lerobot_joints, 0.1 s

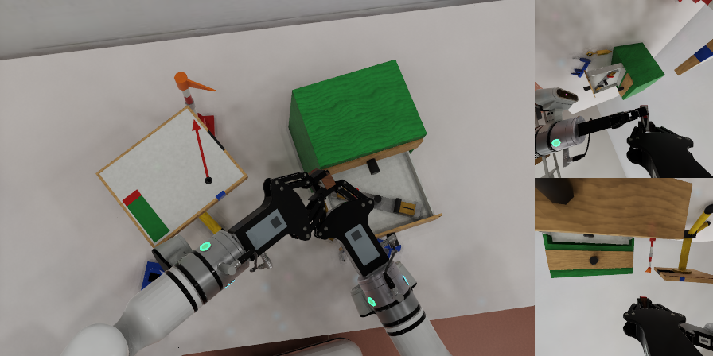R joints -8 115 24 61 46 71 -28, 336 -100 223, 92 32 21, -33 94 -2, 14. L joints -18 -100 141 98 60 2 -244, 327 -93 255, 43 -88 -21, 84 30 46, 16. Camera 171 13 935, 25 -6 -97, -23 -97 0
{"right_j1.pos": -8.4, "right_j2.pos": 114.9, "right_j3.pos": 23.8, "right_j4.pos": 61.4, "right_j5.pos": 45.9, "right_j6.pos": 71.2, "right_j7.pos": -28.1, "right_grip.pos": 22, "left_j1.pos": -18.2, "left_j2.pos": -100.0, "left_j3.pos": 141.4, "left_j4.pos": 97.7, "left_j5.pos": 59.9, "left_j6.pos": 2.4, "left_j7.pos": -244.2, "left_grip.pos": 25}

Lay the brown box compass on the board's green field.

{"right_j1.pos": -8.4, "right_j2.pos": 114.9, "right_j3.pos": 23.8, "right_j4.pos": 61.4, "right_j5.pos": 45.9, "right_j6.pos": 71.2, "right_j7.pos": -28.3, "right_grip.pos": 44, "left_j1.pos": -18.4, "left_j2.pos": -99.8, "left_j3.pos": 141.5, "left_j4.pos": 97.8, "left_j5.pos": 59.7, "left_j6.pos": 2.2, "left_j7.pos": -244.4, "left_grip.pos": 0}
